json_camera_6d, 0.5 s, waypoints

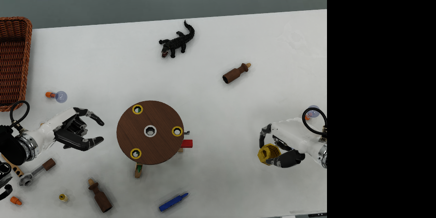R 232 101 848, -71 49 50, -32 -86 39, 27, tips -66 116 168, -74 168 184, -68 118 134, -87 121 123, -107 124 112. L -139 50 814, 97 9 23, -11 -69 72, 39, tips 29 111 189, 31 185 200, 38 127 148, 59 132 142, 80 136 135. Camera 931, 0 -38 -93
{"right": {"position": [0.232, 0.101, 0.848], "rotation": [-0.626, -0.117, -0.771, -0.319, -0.864, 0.390], "gripper": 0.027, "thumb": [-0.066, 0.116, 0.168], "index": [-0.074, 0.168, 0.184], "middle": [-0.068, 0.118, 0.134], "ring": [-0.087, 0.121, 0.123], "little": [-0.107, 0.124, 0.112]}, "left": {"position": [-0.139, 0.050, 0.814], "rotation": [-0.226, 0.722, 0.654, -0.106, -0.686, 0.720], "gripper": 0.039, "thumb": [0.029, 0.111, 0.189], "index": [0.031, 0.185, 0.200], "middle": [0.038, 0.127, 0.148], "ring": [0.059, 0.132, 0.142], "little": [0.080, 0.136, 0.135]}}

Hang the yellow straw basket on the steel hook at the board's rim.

{"right": {"position": [0.130, 0.041, 0.767], "rotation": [-0.296, -0.382, -0.875, -0.324, -0.822, 0.468], "gripper": 0.000, "thumb": [-0.066, 0.115, 0.168], "index": [-0.074, 0.168, 0.184], "middle": [-0.068, 0.118, 0.134], "ring": [-0.087, 0.121, 0.123], "little": [-0.107, 0.124, 0.112]}, "left": {"position": [-0.099, -0.002, 0.723], "rotation": [0.049, 0.966, 0.255, -0.054, -0.253, 0.966], "gripper": 0.063, "thumb": [0.029, 0.107, 0.189], "index": [0.029, 0.195, 0.198], "middle": [0.038, 0.127, 0.148], "ring": [0.059, 0.132, 0.142], "little": [0.080, 0.135, 0.135]}}
